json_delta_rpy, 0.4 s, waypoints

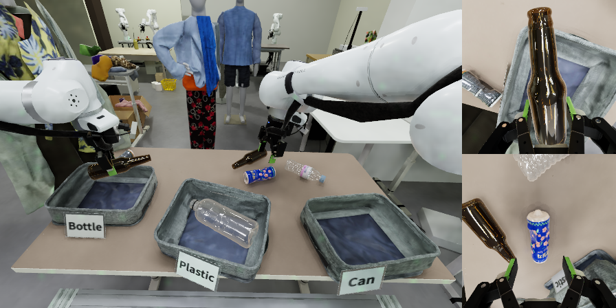R 601 -137 117, -7 17 -98, -93 -37 0, 79. L 493 406 128, 2 -6 -100, -91 -41 1, 55. Camera -37 5 575, 82 -1 -58, 1 -100 3

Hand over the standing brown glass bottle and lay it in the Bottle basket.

{"right": {"rotation": {"roll": -0.1, "pitch": 0.0, "yaw": 0.0}}, "left": {"position": {"x": -2.2, "y": 74.5, "z": -15.1}, "rotation": {"roll": 2.1, "pitch": 1.1, "yaw": 0.6}, "grip": 0.16}}
